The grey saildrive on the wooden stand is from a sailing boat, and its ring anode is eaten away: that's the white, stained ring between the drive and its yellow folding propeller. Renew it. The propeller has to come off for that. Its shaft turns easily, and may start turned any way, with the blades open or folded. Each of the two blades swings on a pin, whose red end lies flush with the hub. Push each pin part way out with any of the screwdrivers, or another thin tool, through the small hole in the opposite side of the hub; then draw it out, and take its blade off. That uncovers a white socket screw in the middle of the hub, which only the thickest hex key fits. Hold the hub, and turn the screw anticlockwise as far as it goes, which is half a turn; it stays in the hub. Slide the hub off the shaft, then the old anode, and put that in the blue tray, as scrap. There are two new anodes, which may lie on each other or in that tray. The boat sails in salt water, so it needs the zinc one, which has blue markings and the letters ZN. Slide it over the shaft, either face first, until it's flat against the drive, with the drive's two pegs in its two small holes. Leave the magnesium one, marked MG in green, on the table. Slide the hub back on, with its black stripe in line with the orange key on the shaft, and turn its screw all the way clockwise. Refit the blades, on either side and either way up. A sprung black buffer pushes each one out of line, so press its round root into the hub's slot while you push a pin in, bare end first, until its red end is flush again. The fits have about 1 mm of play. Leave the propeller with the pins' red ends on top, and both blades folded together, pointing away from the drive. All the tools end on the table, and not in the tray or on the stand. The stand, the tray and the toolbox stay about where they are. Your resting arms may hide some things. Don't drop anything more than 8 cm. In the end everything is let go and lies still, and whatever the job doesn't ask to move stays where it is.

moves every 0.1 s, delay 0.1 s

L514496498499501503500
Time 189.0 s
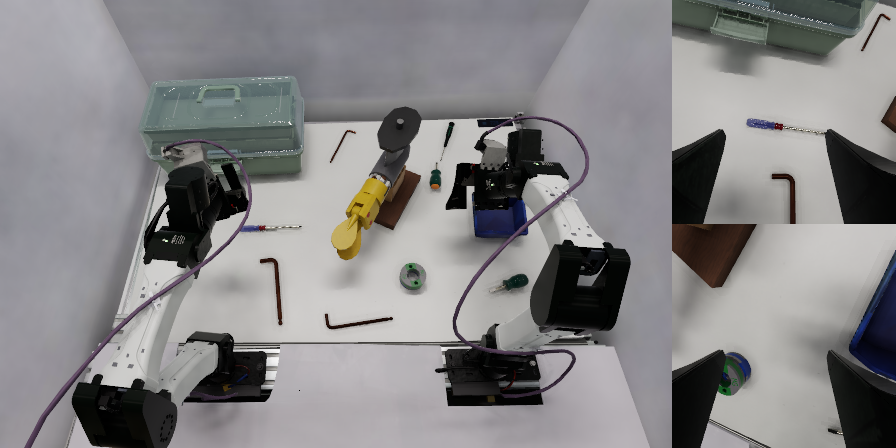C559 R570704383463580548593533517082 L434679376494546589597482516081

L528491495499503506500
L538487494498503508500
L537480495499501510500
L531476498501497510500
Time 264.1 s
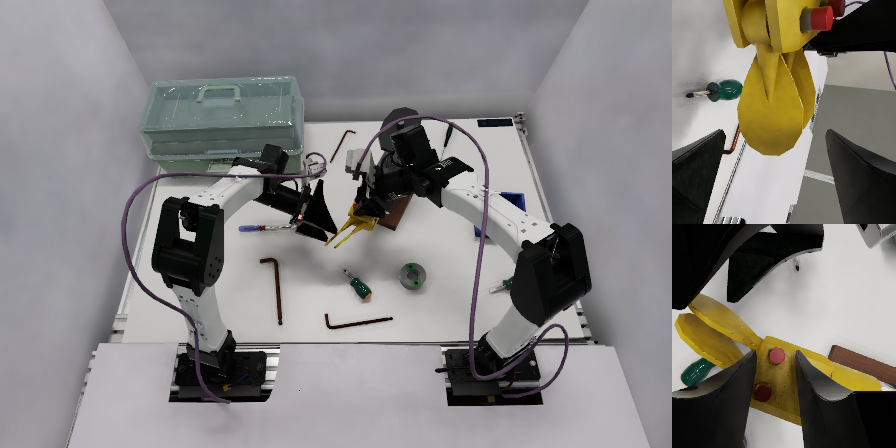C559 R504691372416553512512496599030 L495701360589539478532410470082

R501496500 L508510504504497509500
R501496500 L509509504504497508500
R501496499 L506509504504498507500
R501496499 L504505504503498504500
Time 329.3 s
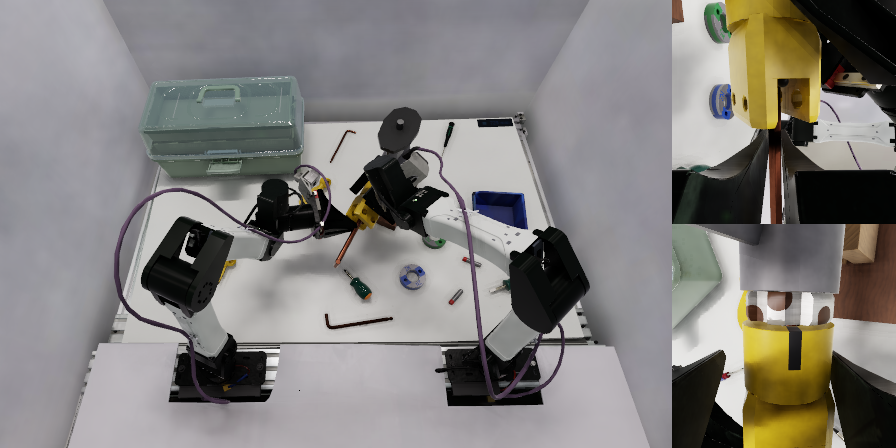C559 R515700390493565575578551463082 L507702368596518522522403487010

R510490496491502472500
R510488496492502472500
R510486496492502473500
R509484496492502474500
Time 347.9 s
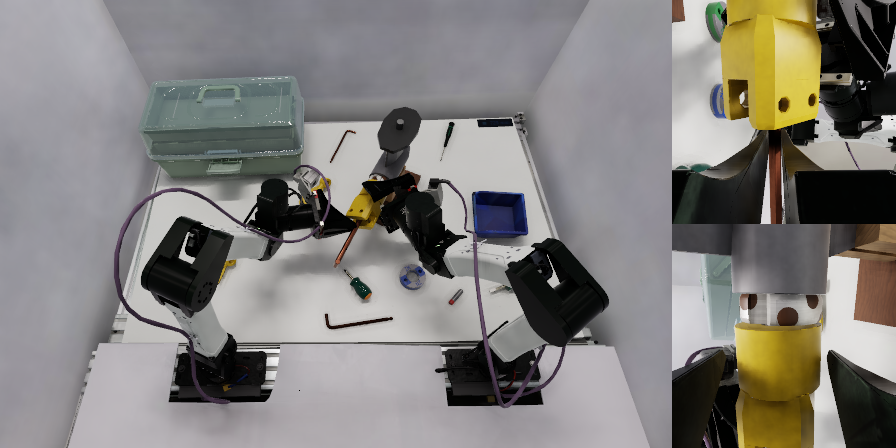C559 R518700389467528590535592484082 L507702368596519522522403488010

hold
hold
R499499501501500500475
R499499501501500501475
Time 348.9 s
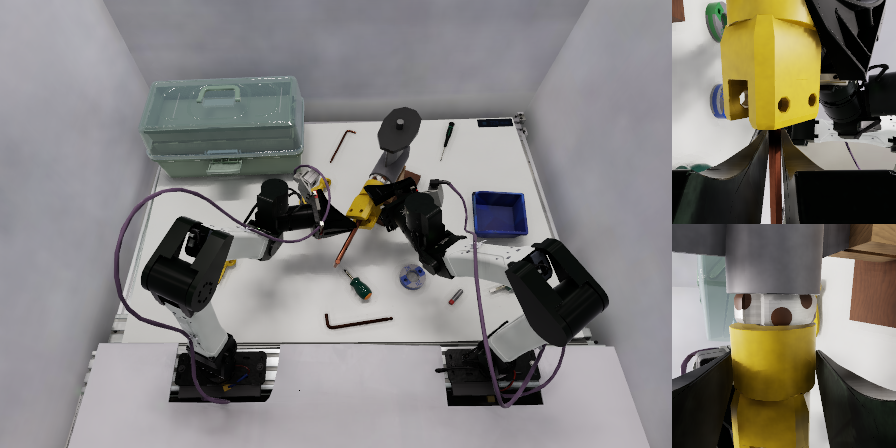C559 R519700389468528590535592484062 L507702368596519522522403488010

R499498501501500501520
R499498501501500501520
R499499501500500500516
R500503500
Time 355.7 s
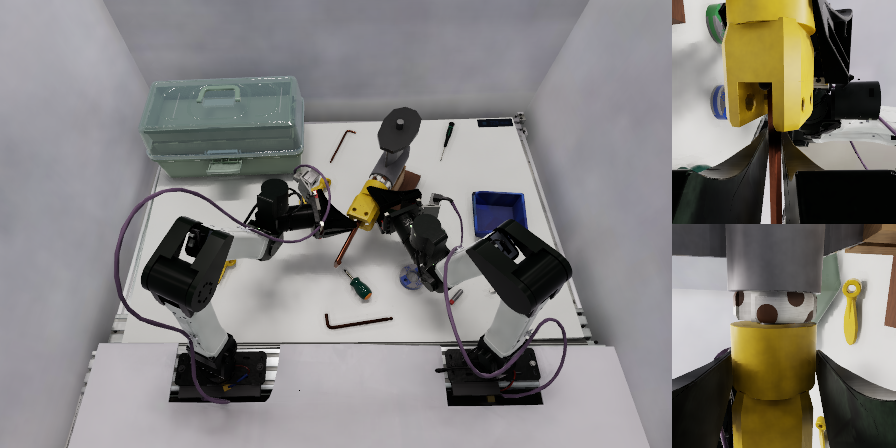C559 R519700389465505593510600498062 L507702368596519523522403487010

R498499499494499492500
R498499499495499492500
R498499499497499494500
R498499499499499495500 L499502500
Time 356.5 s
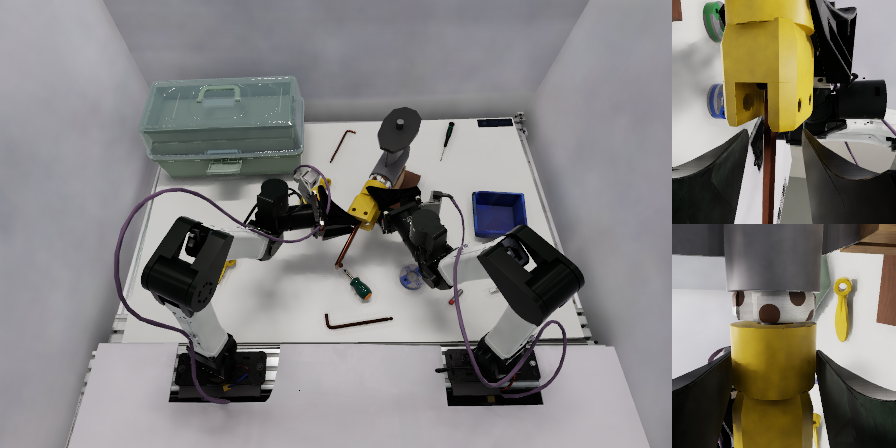C559 R519700389465511593516599494062 L507702368596518522521403489044

L499502500
hold
hold
L485499498
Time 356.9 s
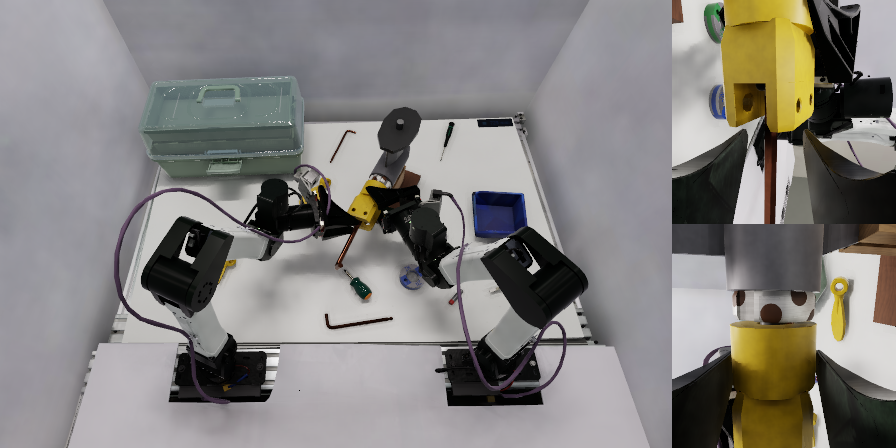C559 R519700389465513593518598493062 L507702368596518522522403487044

L470497495
L472497494
R498499499497500494500 L473496502498500499500
R497499499493499486500 L479497507497502497500
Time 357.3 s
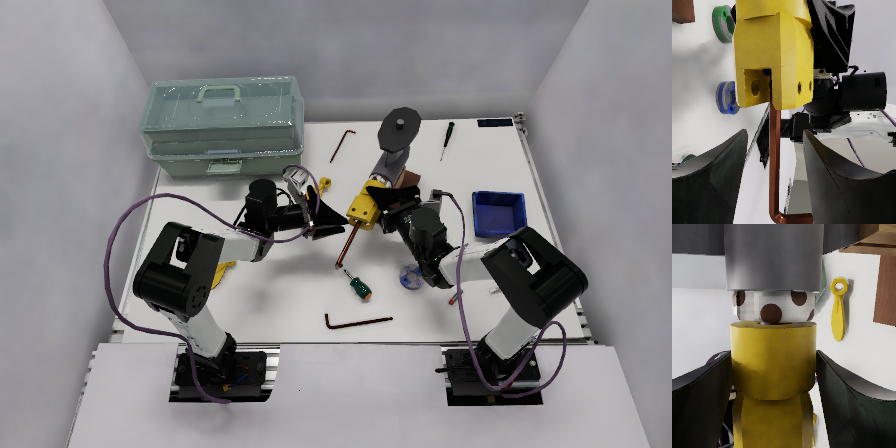C559 R519700389465513593518598493062 L501701368595518525522403486044

R497500499490499480500 L485501506495503498500
R498500499489500477500 L490502505496502499500
R498500498489500477500 L498502502496502499500
R497500498489500476500 L501501501497502499500
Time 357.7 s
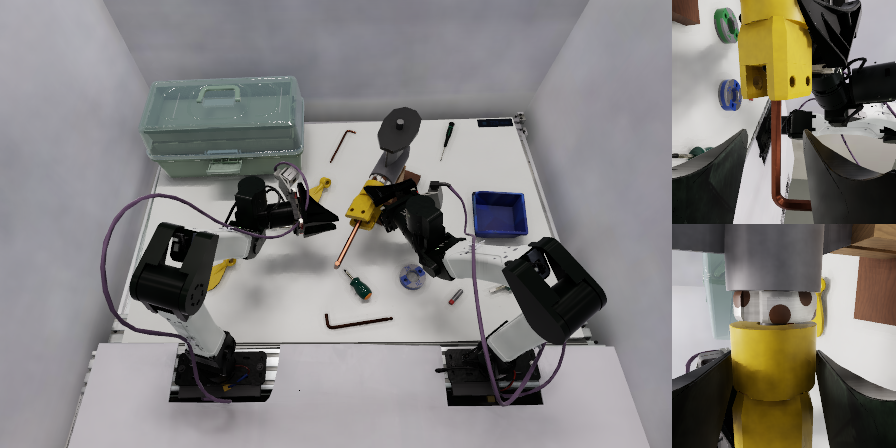C559 R518700389468531590538591482062 L496700369596516524520403486044

R498502498490500479500 L501501502497501499500
R497503497491500482500 L501501503497501499500
R497505497493500485500 L501500503
R497507497493500485500 L500498503
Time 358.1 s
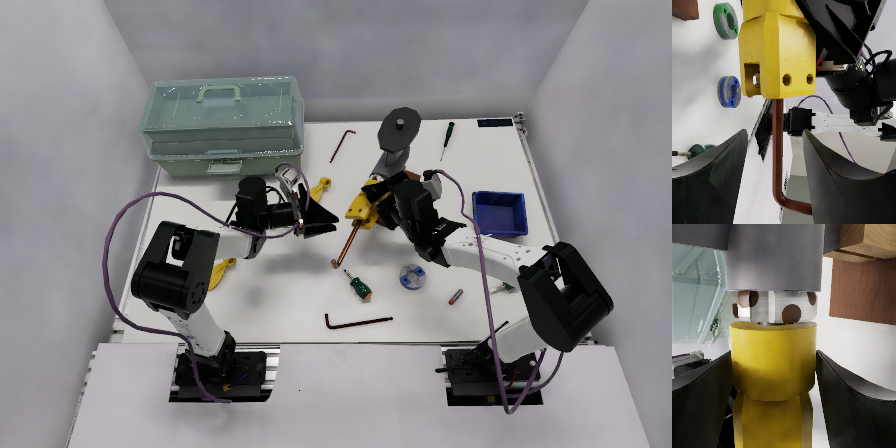C559 R518700389475545586554580474062 L497701369596516522519403488044

R500502500496501490500 L500498502
R503497503498502495500
R504497505500503498500 L500500516498500498537
R503497506501503499500 L501500531497500496537
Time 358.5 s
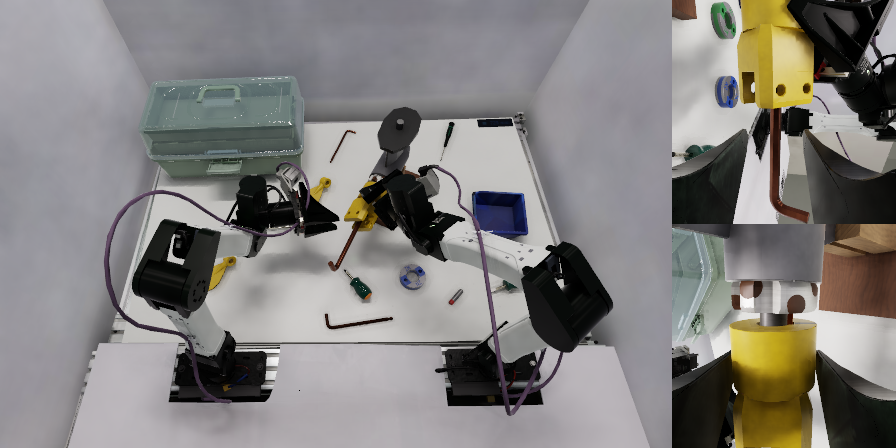C559 R517700388476549584559576472062 L497700369596516521519402489050

R502497505501503499500 L501500537497500495526
R501497505501503499520 L501500539496500494500
R501497505501503499520 L503498537496501493500
R502498504501503499516 L505496538497501492500
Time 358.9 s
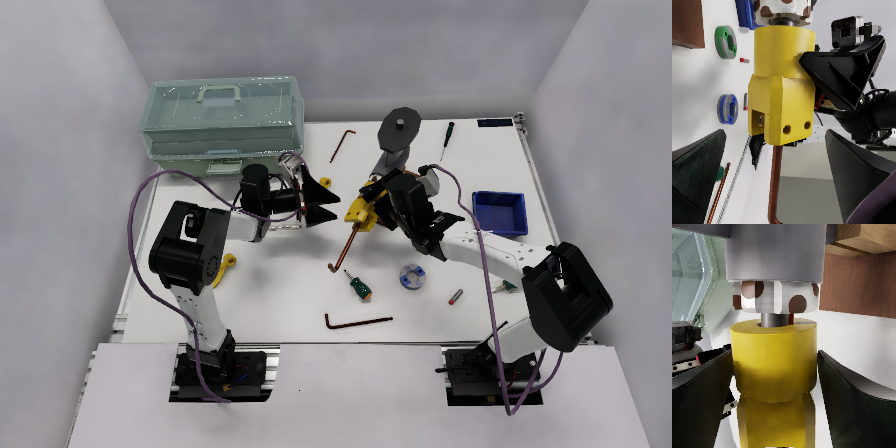C559 R517698388476548584558577472080 L498701383597512521513401494081

R513497498500503498500 L512497534497501493500
R521491492500503498500 L518497528496502493500
R527485486500503498500 L528496513497501495500
R530481483 L537496500498501496500
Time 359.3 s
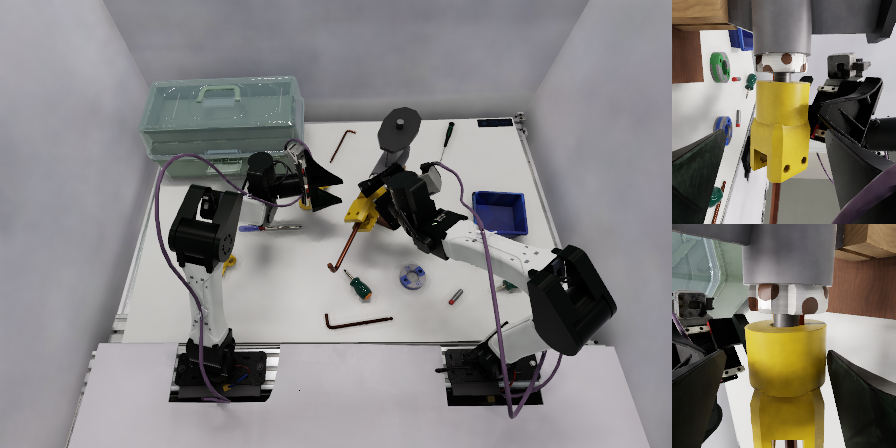C559 R519695387478548585558576472082 L501702395598506520506400497081

R530482481 L531497492
R530491479497501497500 L520497496
R523513483493500494500 L506499504500496499500
R515528488490499492500 L499500509500494500500
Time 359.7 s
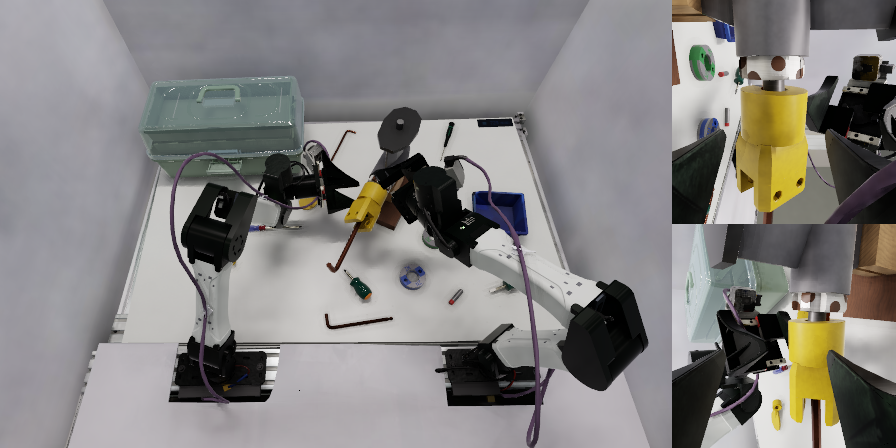C559 R526680384478540589553582477082 L510701390599504514504400498081

R507534492490498492500 L499501508500495500500
R505534493491498492500 L499502507500495500500
R504531495492498493500 L498507503498496501500
R504530496493498494500 L497512497496497501500
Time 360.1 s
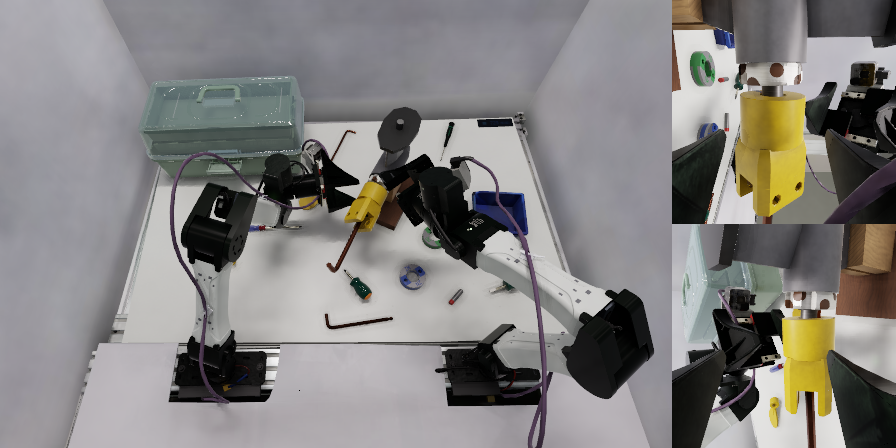C559 R528681382478542588554580475082 L510700391598504518504400498081

R504528496493498494500 L504512492496498501500
R503524497494499495500 L511512488496499501500
R501514498496499497500 L518507489498500501500
R500505499 L521502490500501500500
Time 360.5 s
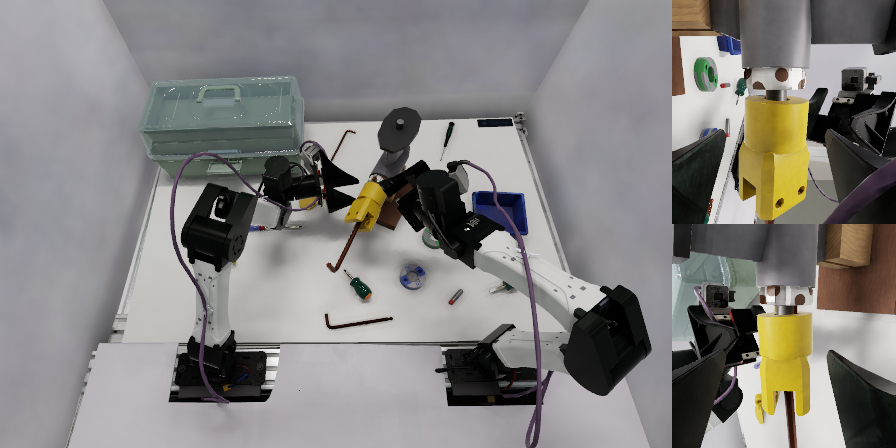C559 R529688381479549585558576471082 L510701392598504521504400499081

L520500491
L514500495
R500498501 L512499497501500500500
R500498501 L512498497
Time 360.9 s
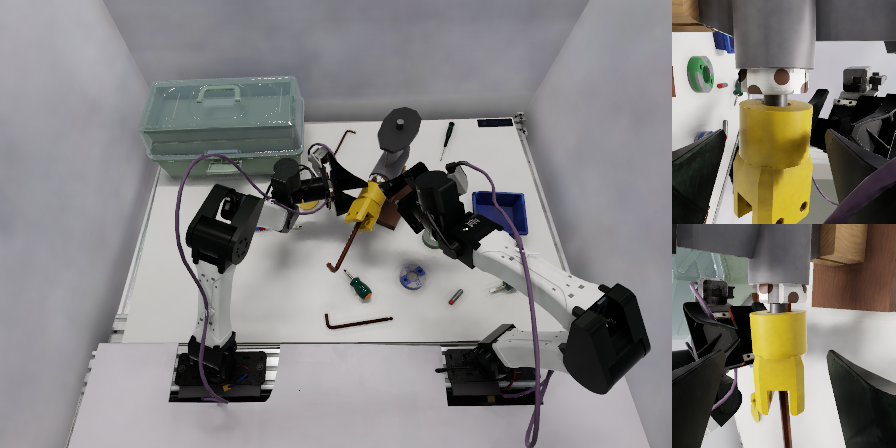C559 R529688381479549584559575471082 L515701390598504520504400499081

R500498501 L514498495
R500498501 L515499494
R500498501 L514499494
R500498501 L511499496
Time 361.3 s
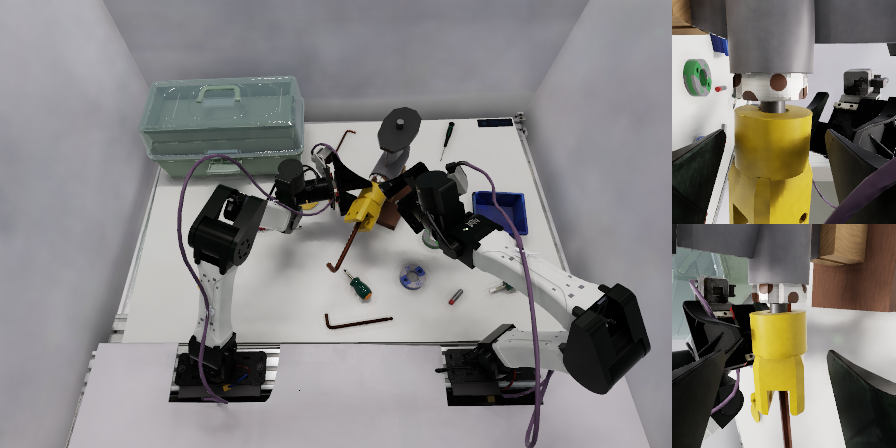C559 R529688381479549584559575471082 L517701389598504520504400498081

R500498501 L507501497
R500498501 L504502497
R500498500 L504502496
R500498500 L504502496
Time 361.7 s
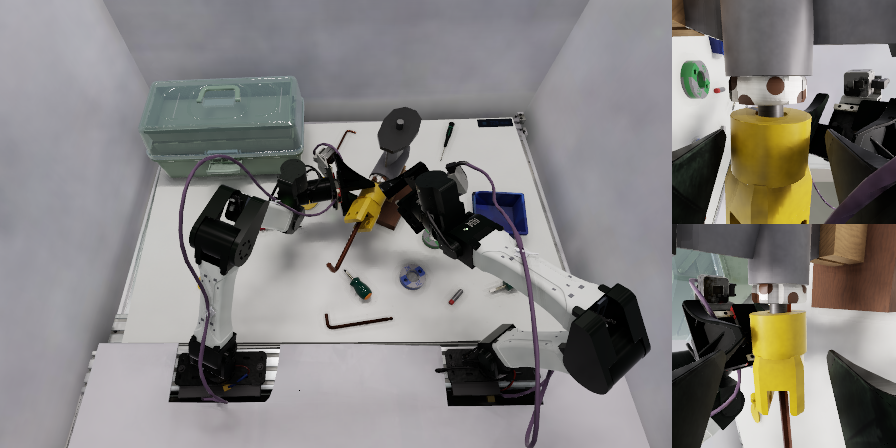C559 R529688381479549584559575471082 L519701389598504520504400498081

R500498500 L504502496
R500498500 L504502496
R500498500 L504502496
R500498500 L504501496
R500498500 L503502497
R500498500 L501501498
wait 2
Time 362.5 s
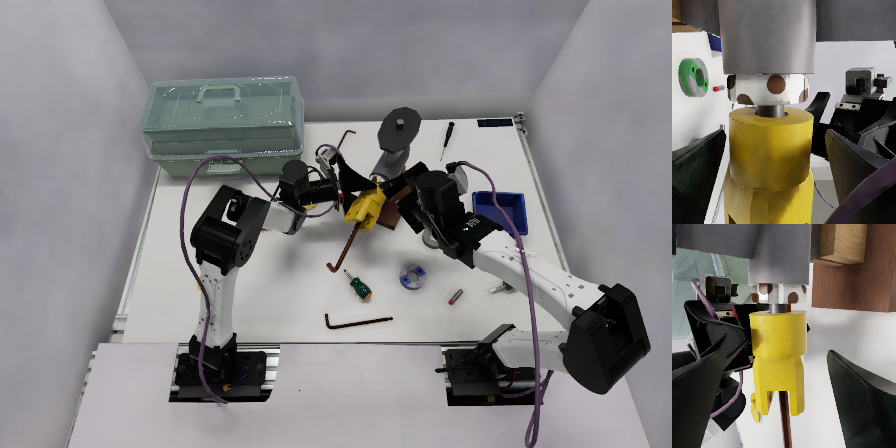C559 R529688381479549584559575471082 L520701388598504520504400498081

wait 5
L500501500500500500460
L500501500500500500460
L500501499500501500460
L500499500499500500460
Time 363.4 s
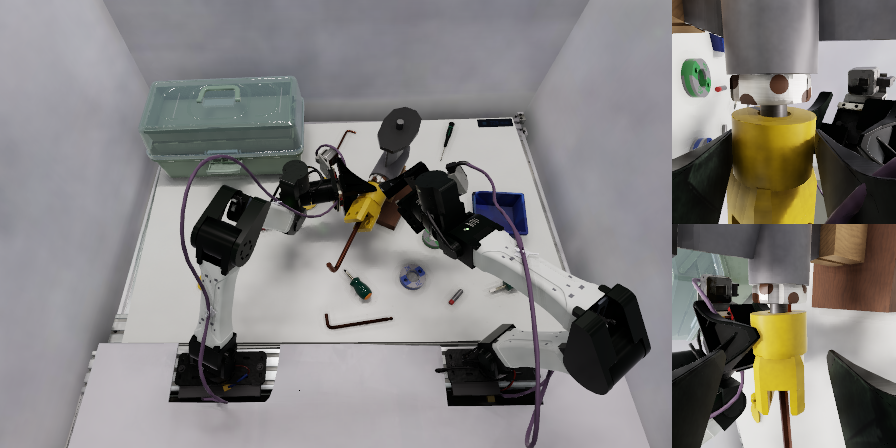C559 R529688381479549585559575471082 L520702388598504520505400497062

L500499500499500500460
L500499500499500500460
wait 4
L497498498
L495497497
L494497496
L493496493499499500490
L492496491
L490496488
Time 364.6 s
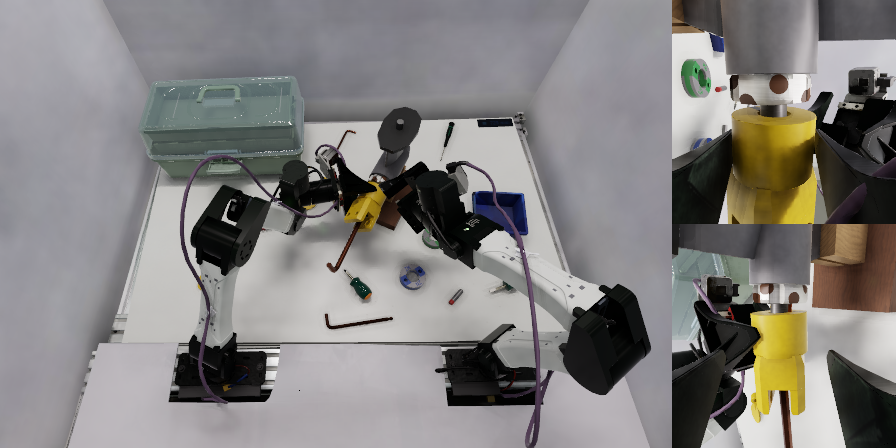C559 R529688381479549585559576471082 L519702388598504521505400497063

L490495486
L490495487
L494496493
L497497497
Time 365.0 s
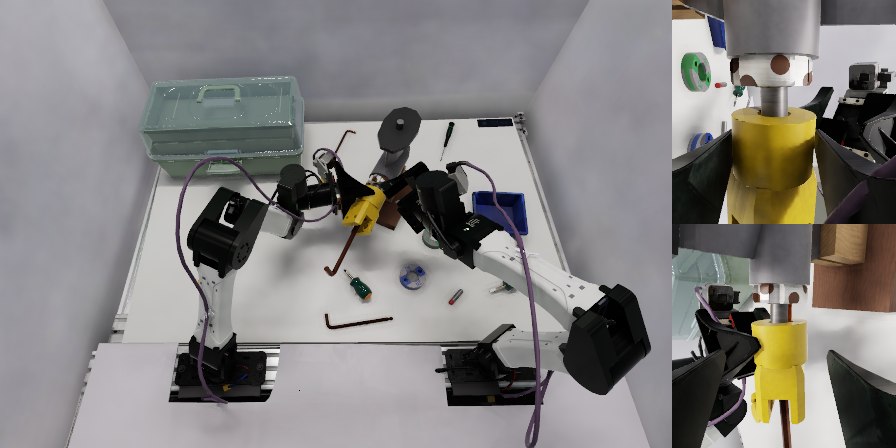C559 R529688381479549585559576471082 L518702385598505521505400498062

L499497499501501499490
L499497500
L498497500
L499497499
L499497499
L499497499
L498497500
L499497499
L499497499
L499497499
L499497499
L499497500
L499497500
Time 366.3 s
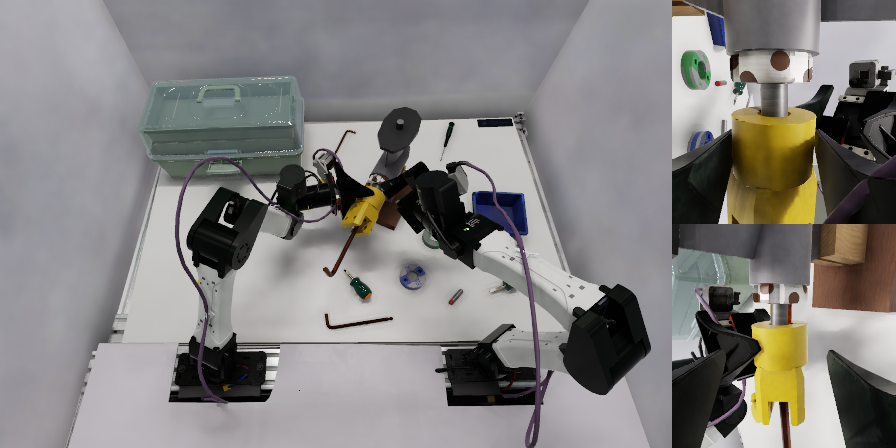C559 R529688381479549585559576471082 L518702385598505520505400498062

L499497501
L500497501
L500497501
L500497501
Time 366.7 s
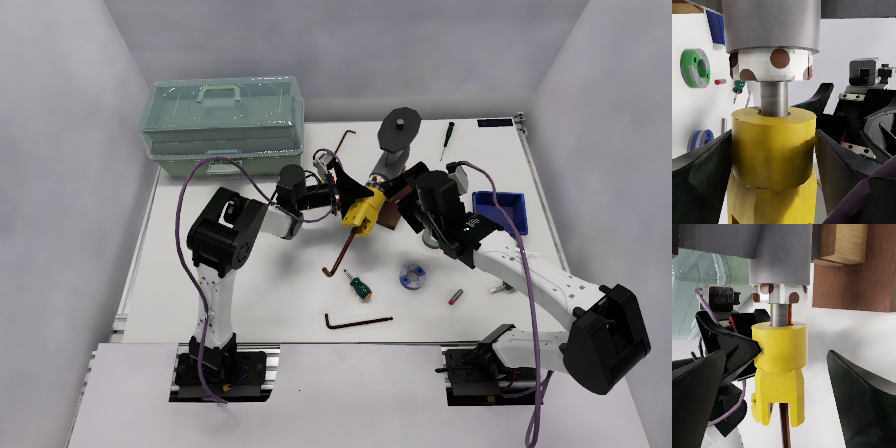C559 R529688381479549585559576471082 L518702385598504519505400498062

L500497501
L500497501
L500497501
L500497501
L500497501
L500498501
L500498501
L500498501
L497501499500500501490
L494503497499501502490
L490504490498502503490
L487505482496502504490
R492504498505506500500 L483504475497502503490
R484509495509512500500 L479502471498502503490
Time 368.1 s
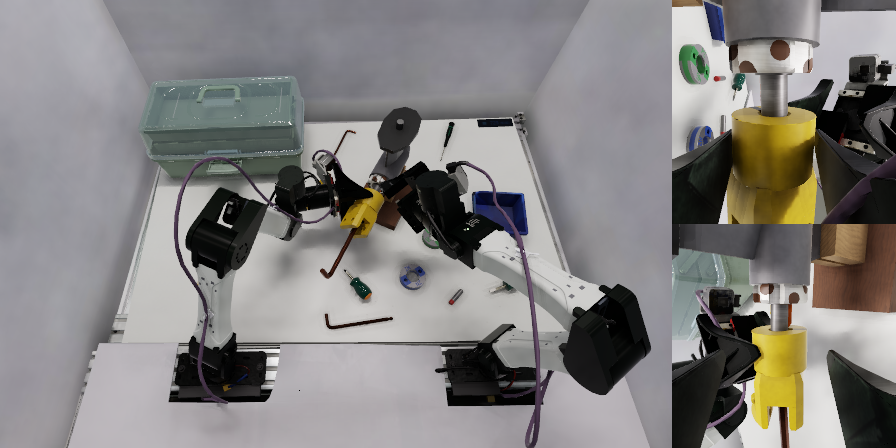C559 R529688381480548585558576471082 L516702382598505518505400499062

R479515493512517500500 L474501481496501503490
R480519495513521500500 L471498491495500503490
R489519501513523500500 L467490502496501503490
R494516503513524500500 L463488506495502504490
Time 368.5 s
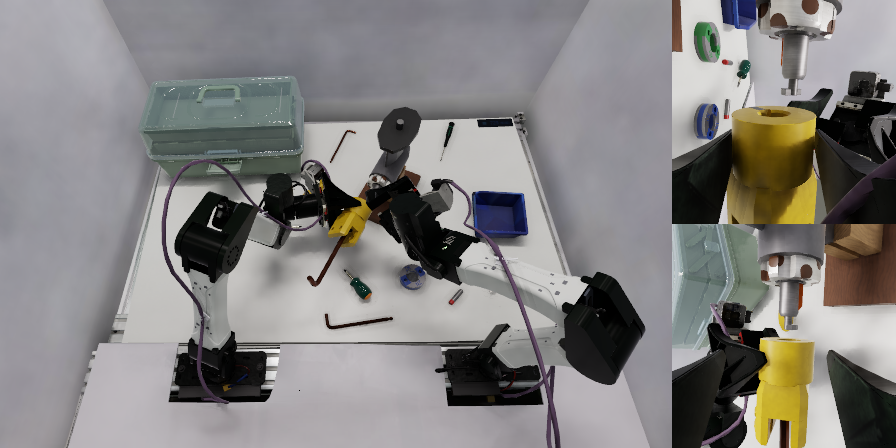C559 R519692377490538592556579474082 L508704380597508521507400505062

R497511503512522501500 L462490507495504505490
R497510501512520501500 L462491509494505505490
R496511500511519500500 L464490510494507505490
R495512498511518500500 L463488510493507504490
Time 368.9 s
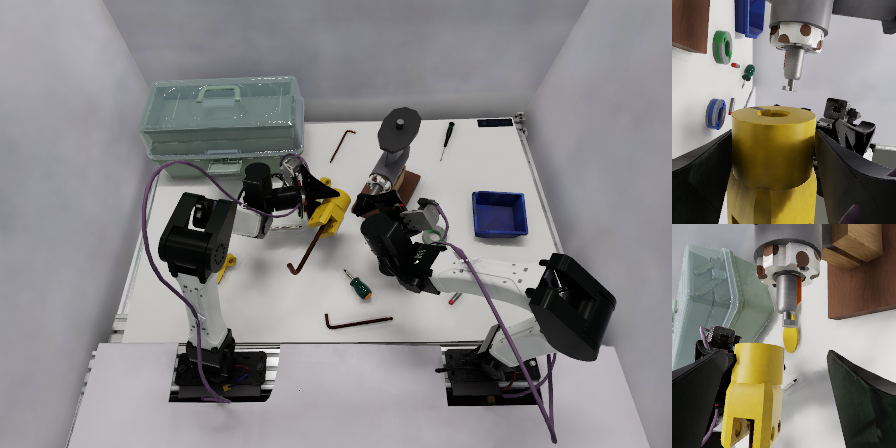C559 R516694377504528596551582474082 L496704386596513523511401511062

R498509499508514499500 L475488502495508503490
R498506503508515500500 L487490492496508501490
R497502507510515501500 L500491483497509500490
R501503517509513500500 L505490481497510499490
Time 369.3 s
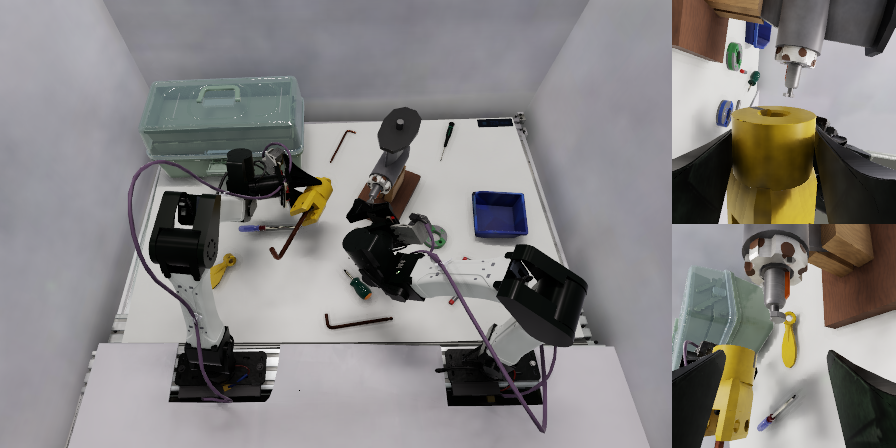C559 R515697377519519596547584474082 L486704392595518524514402516062

R506505521506510499500 L505488483499509499490
R510501522504507499500 L505487484499509499490
R512499522502505498500 L505486486500508498490
R510502519501503497500 L504487490500506498490
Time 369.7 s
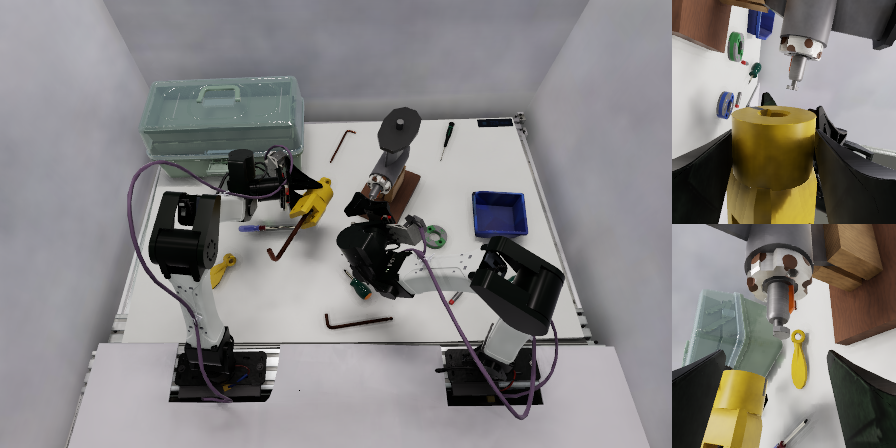C559 R516697382526513596542588477082 L487703390596518519515402516062

R507505516499501496500 L502493494500503499490
R504508514498499495500 L500499497
R503511512497498494500 L499503500
R501512511496498494500 L499504501
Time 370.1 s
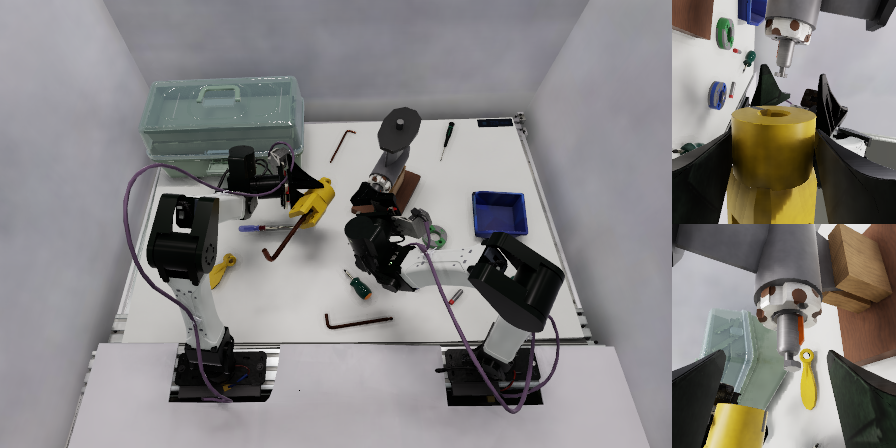C559 R519695386529511595540589478082 L488700388597516516514402514062

R501514510496497494500 L499503501
R500515510495497494500 L499502502
R499514509496497494500 L499502502
R498514506495497494500 L500502501
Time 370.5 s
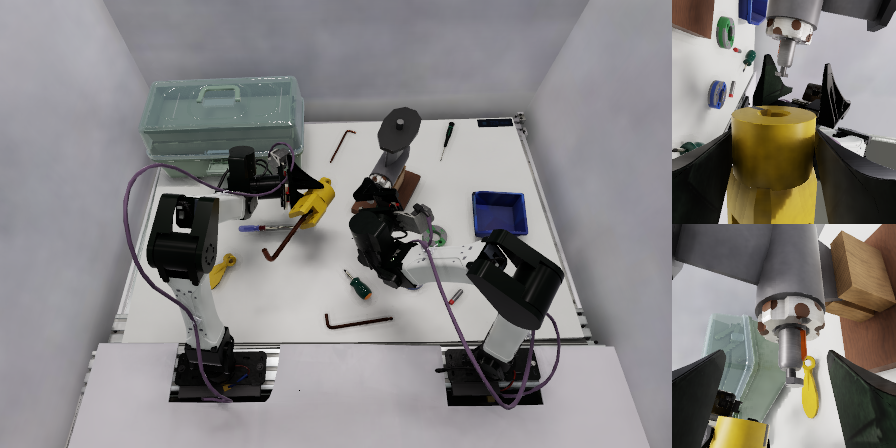C559 R521695388529511595540589478082 L488700388597517516514402515062

R496514504496497494500 L500502501
R496513503496497495500 L500502501
R497513502496497495500 L499502501
R497514502495497495500 L500502501
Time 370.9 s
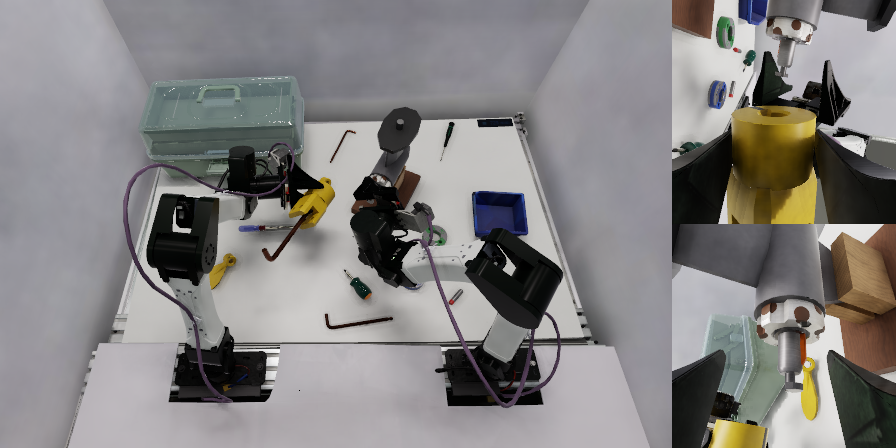C559 R521696389528511595541589478082 L488700388597517516514402515062

R498512502496498495500 L500502501
R499509501497499496500 L500502501
R499506501498499497500 L500502501
R500502500 L500502501
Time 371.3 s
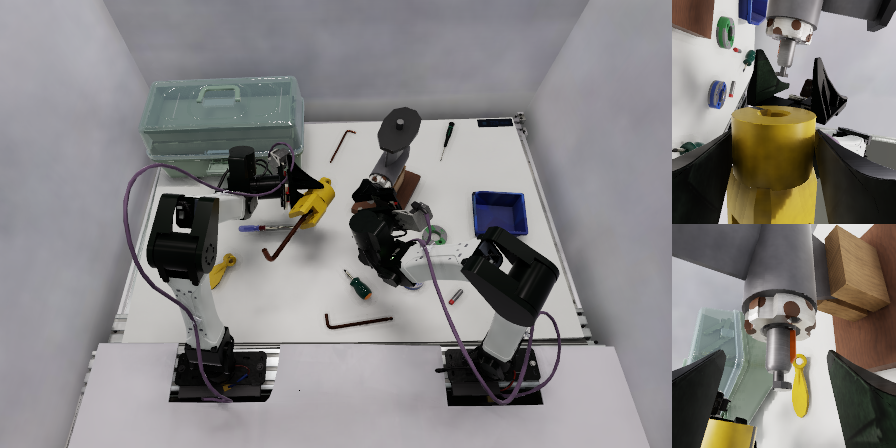C559 R520699390527513595544586476082 L488700388597517516514402515062

L500502501
hold
hold
R500498500
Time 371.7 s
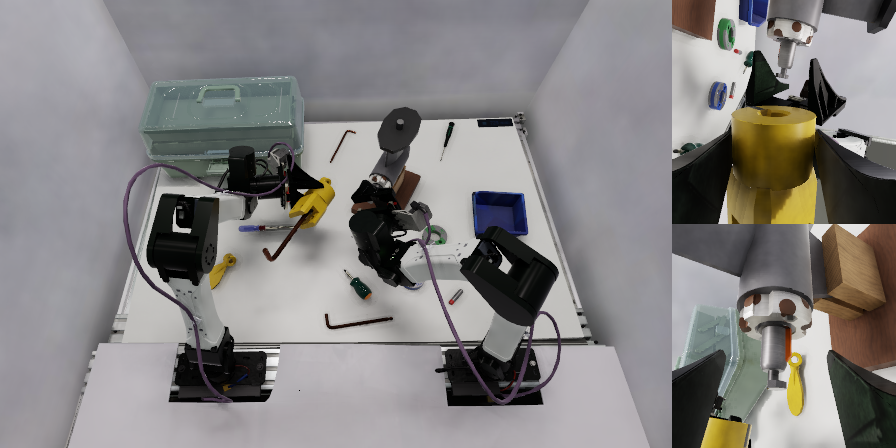C559 R520699390527513595546586475082 L488700388597517516515402515062

R500498500
R500498500
R500498500
R500498500
R500498500
R500498500
R500498500
R500498500
R500498500
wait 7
R503498506
R505497511
R506496513
R504498513
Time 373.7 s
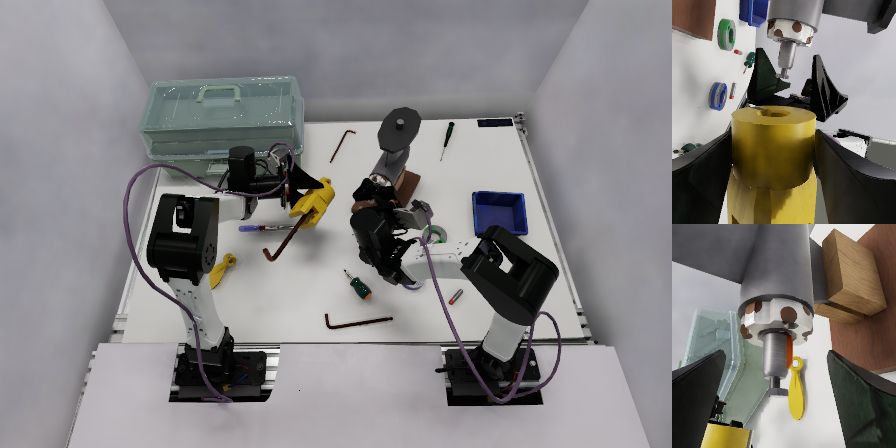C559 R522698392529513595544586475082 L488701388597517516515402515062

R501500511
R500501510500497500500
R500502510499497499500
R500503509499497499500
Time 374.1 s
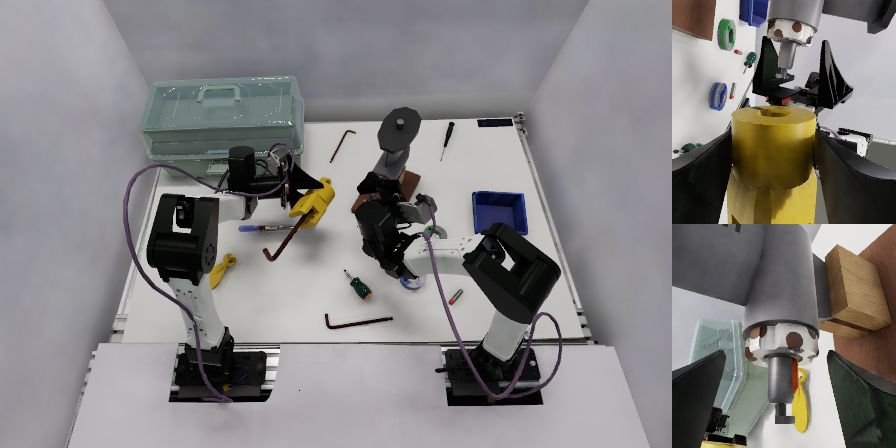C559 R524697395529512595544586475082 L488701388597517516515402515062

R498505506499497499500
R498507503499497499500
R497507501499497499500
R497508501499498499500
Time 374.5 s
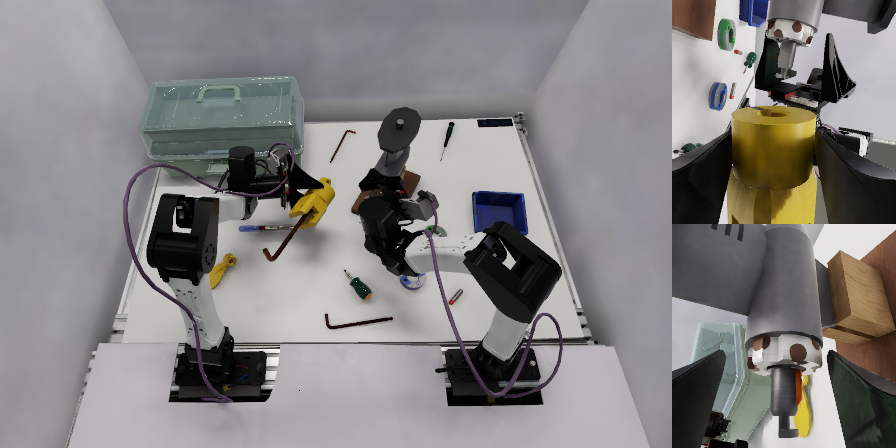C559 R524696396529512595544587476082 L488701388597517516515402515062

R497508501498498498500
R497508501498498498500
R497508501498498498500
R498508501
R499506501499499499460
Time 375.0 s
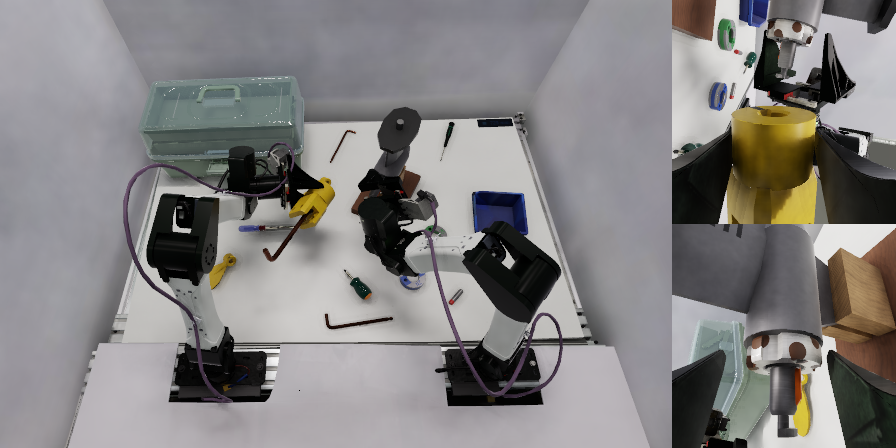C559 R524697396528513595544586475082 L488701388597517516515402515062

R499503500500499500460
R500501500500500500460
R500498500501500501460
R500498500501500501460
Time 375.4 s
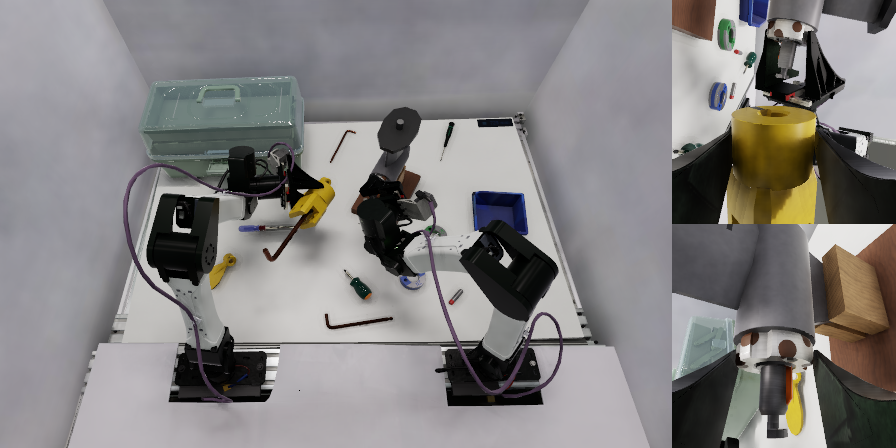C559 R524699396528514595546585474058 L488701388597517516515402515062

R500498500501500501460
R500498500
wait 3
R502502493500500500490
R504505487499501500490
R500505479
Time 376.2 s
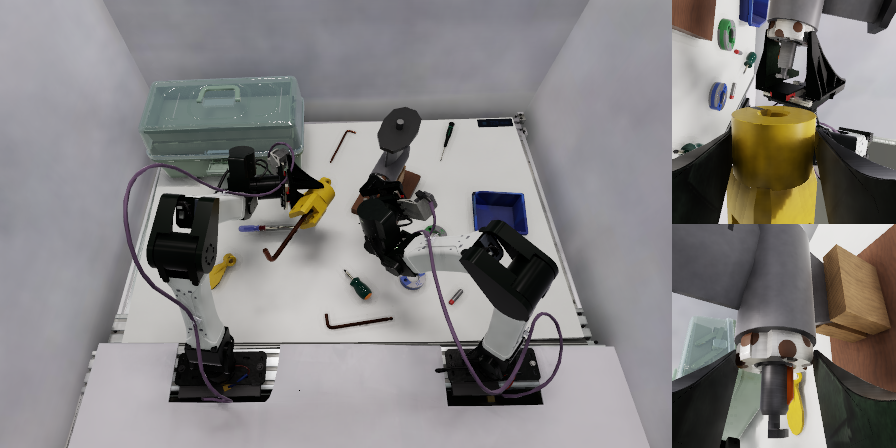C559 R524699396528513595546585475058 L488701388597517516515402515062

R496504472
R490498468499501499490
R485491469500502500490
R488489469501503500490
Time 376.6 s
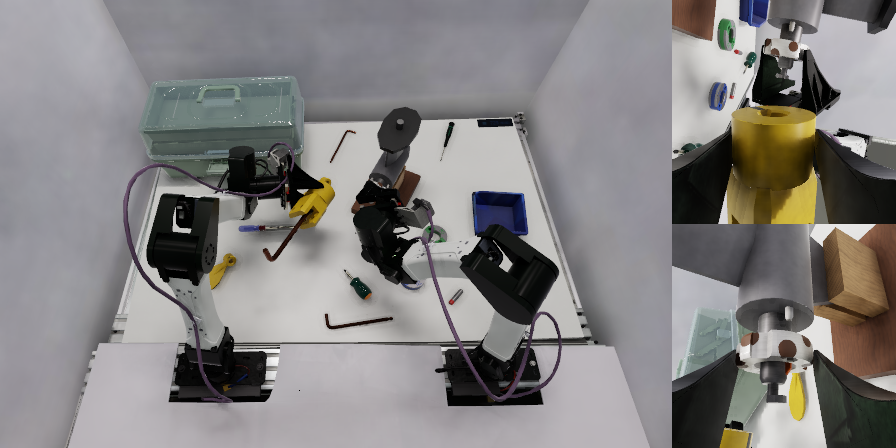C559 R519699389525513596545586476058 L488701388597517516515402515062

R490488470501504500490
R491489470501504500490
R491492470501505498490
R510489473496505499490
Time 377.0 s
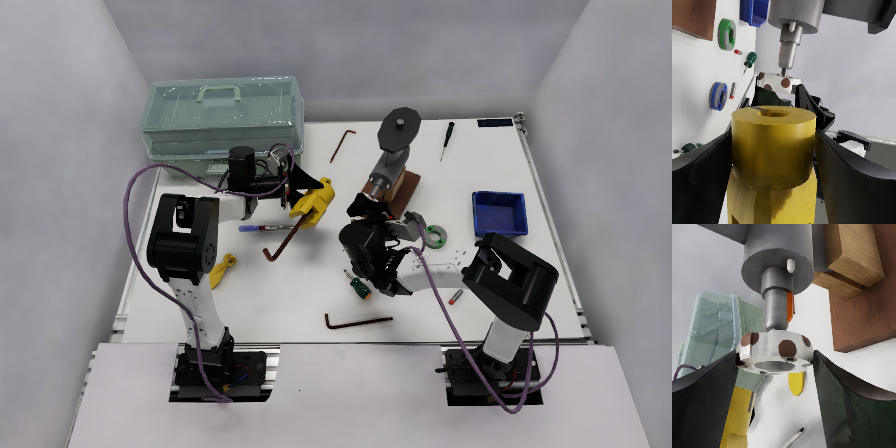C559 R514699381524514596546586476058 L488701388597517516515402515062

R529486476491506501490
R542483480489507501490
R548481481487507503490
R550489481484506501490
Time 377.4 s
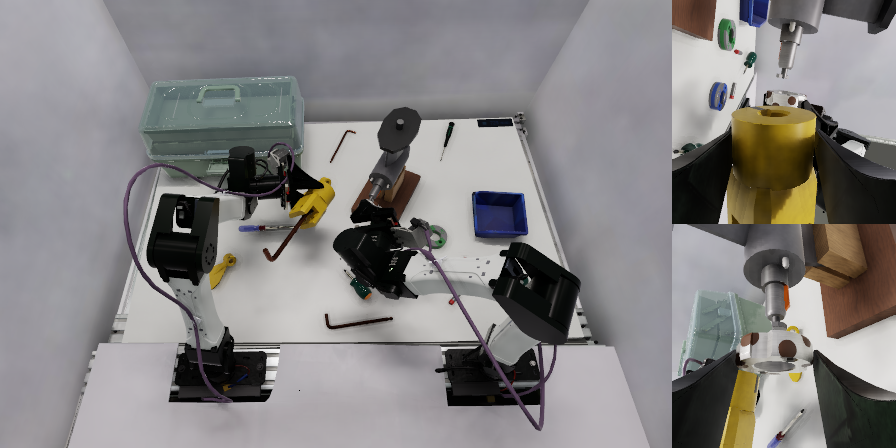C559 R520694375526521594540586469058 L488701388597517516515402515062

R549496480482505500490
R552498480481504500490
R553497481480504501490
R548498484481504501490
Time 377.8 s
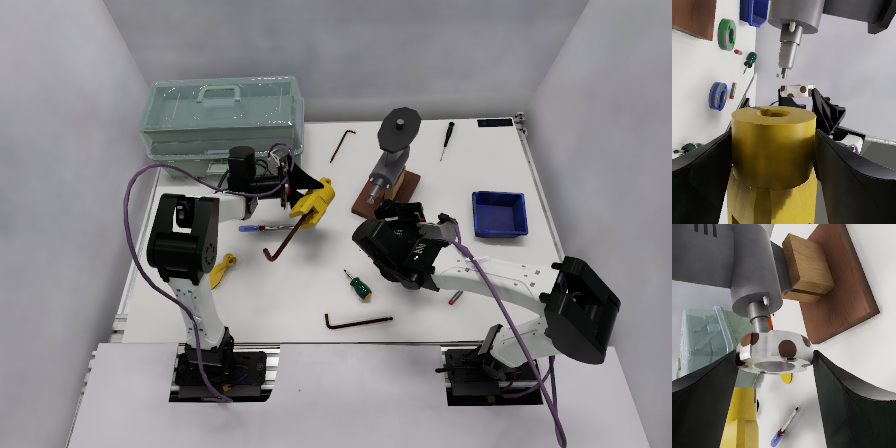C559 R533692372528537589535582455058 L488701388597517516515402515062

R548499485480503501490
R548501486479503502490
R543501486481502502490
R543501487480501502490
